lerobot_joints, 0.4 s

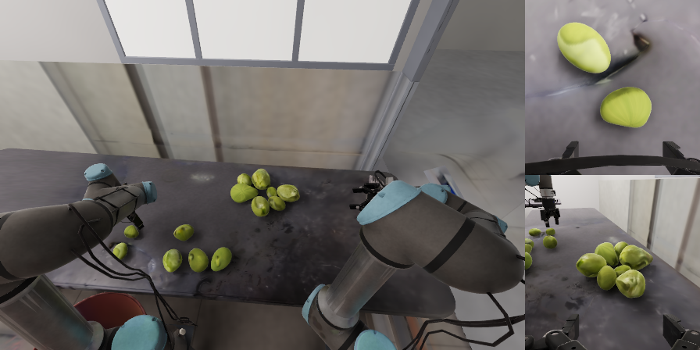R joints 45 -77 107 -80 -38 43, 531 -352 191, 29 83 -47, 95 -32 1, 87. L joints 107 -77 116 -127 -94 54, 437 565 65, 0 -7 -100, 59 80 -6, 88. Camera -102 -17 949, 70 4 -71, 6 -100 1
{"right_j1.pos": 44.6, "right_j2.pos": -76.7, "right_j3.pos": 106.9, "right_j4.pos": -80.3, "right_j5.pos": -37.8, "right_j6.pos": 43.3, "right_grip.pos": 100, "left_j1.pos": 107.4, "left_j2.pos": -77.2, "left_j3.pos": 115.6, "left_j4.pos": -127.2, "left_j5.pos": -93.8, "left_j6.pos": 54.2, "left_grip.pos": 100}

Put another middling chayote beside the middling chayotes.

{"right_j1.pos": 44.6, "right_j2.pos": -76.7, "right_j3.pos": 106.9, "right_j4.pos": -80.3, "right_j5.pos": -37.8, "right_j6.pos": 43.3, "right_grip.pos": 100, "left_j1.pos": 93.8, "left_j2.pos": -71.6, "left_j3.pos": 103.9, "left_j4.pos": -118.4, "left_j5.pos": -99.9, "left_j6.pos": 38.6, "left_grip.pos": 100}
